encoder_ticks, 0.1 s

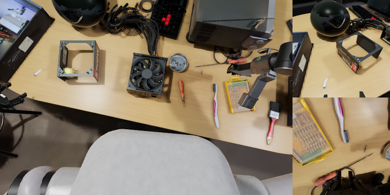R joints 20 69 -27 -106 -31 -50 71, 383 -307 102, 20 17 -97, 24 95 21, 14. L joints 63 45 -57 -91 -39 4 -65, 254 524 141, 70 -41 -59, -49 -87 2, 70. Camera 120 25 834, 19 1 -98, 5 -100 0
2275,2833,1746,839,1701,1484,2852,14,2761,2563,1397,1016,1606,2093,1304,70

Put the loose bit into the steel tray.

2367,2783,1638,879,1733,1509,2874,14,2761,2563,1397,1016,1606,2093,1304,70
